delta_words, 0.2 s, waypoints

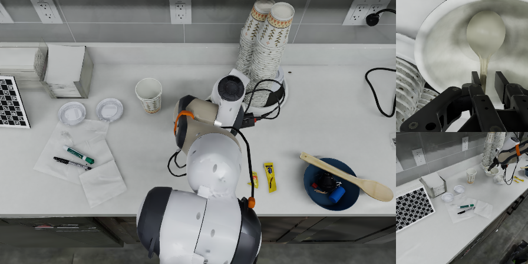R 97 1023 632, 2 91 42, -98 9 -16, 23. Camera 1075, 1 89 46, 100 -1 0

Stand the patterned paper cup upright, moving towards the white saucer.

R left 1 up 12 near 2 tipaway 0 open 1
